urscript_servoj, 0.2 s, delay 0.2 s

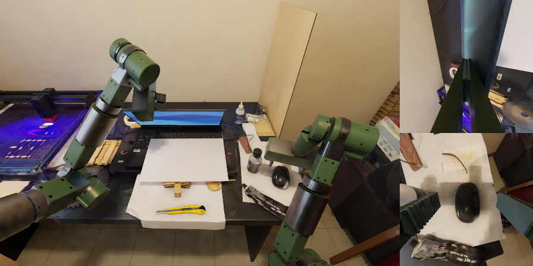R joints 132 -112 -83 -115 -40 124 -7, 549 -285 69, 41 -16 -90, -35 -94 1, 86. L joints -145 -101 129 -96 -7 120 47, 702 157 194, 53 -1 -85, -85 0 -53, 0. Torso joints 572. Base. Head 0 40. Camera 137 -1 559, 77 0 -64, -1 -100 0
servoj([2.3089, -1.9494, -1.4534, -2.0013, -0.6931, 2.1657, -0.1139]) # right
rq_move(0) # right
servoj([-2.5239, -1.7690, 2.2503, -1.6782, -0.1219, 2.0983, 0.8118]) # left
rq_move(255) # left
set_torso([0.572])
set_base([0.000, 0.000, 0.0000])
set_head([0.0002, 0.6969])

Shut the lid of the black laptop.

servoj([-2.5046, -1.7474, 2.2835, -1.7081, -0.1655, 2.1198, 0.7583]) # left
set_base([0.000, 0.000, -0.0001])
